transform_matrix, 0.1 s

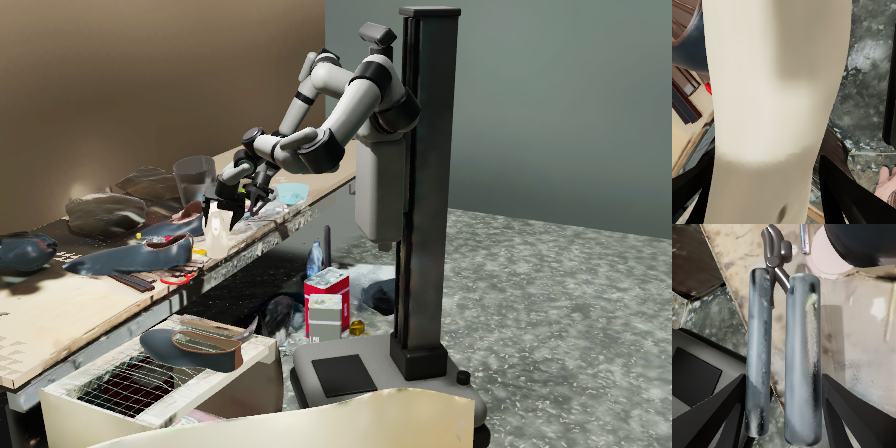R 333 -384 56, 44 45 -78, 38 -88 -29, 47. L 459 -13 160, 24 -19 -95, -97 5 -25, 61. Base. Camera 591 1744 796, -23 -91 -34, -97 25 0
right matrix: 0.814 0.382 0.436 0.333 0.172 -0.878 0.447 -0.384 0.554 -0.289 -0.781 0.056; gripper: 0.047
left matrix: -0.098 -0.967 0.235 0.459 -0.981 0.054 -0.188 -0.013 0.169 -0.249 -0.954 0.160; gripper: 0.061
base: 0.000 0.000 0.000

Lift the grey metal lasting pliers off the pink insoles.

right matrix: 0.761 0.408 0.505 0.318 0.228 -0.897 0.380 -0.403 0.607 -0.173 -0.775 0.087; gripper: 0.003
left matrix: -0.176 -0.958 0.227 0.453 -0.974 0.136 -0.178 -0.060 0.140 -0.252 -0.958 0.157; gripper: 0.021
